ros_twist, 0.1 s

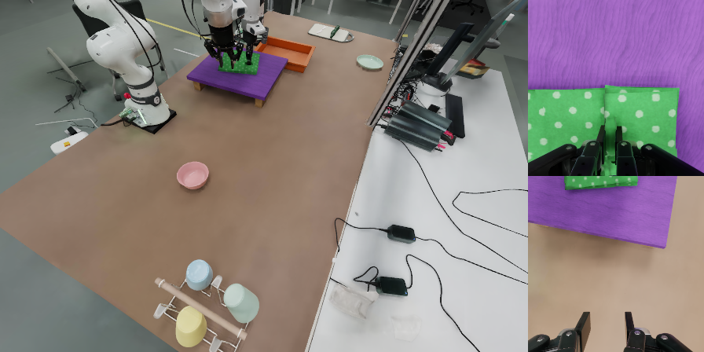R 350 -384 320, -10 28 -96, 94 34 -1, 40. L 227 19 116, -2 -1 -100, 38 -92 0, 12. Camera 831 -1084 771, -21 54 -82, 89 45 6

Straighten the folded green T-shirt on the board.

right_twist: {linear: {x: 0.038, y: 0.006, z: 0.041}, angular: {x: 0.23, y: 0.09, z: 0.06}}
right_gripper: {position: 0.040}
left_twist: {linear: {x: 0.004, y: -0.025, z: 0.107}, angular: {x: -0.03, y: 0.06, z: -0.05}}
left_gripper: {position: 0.000}
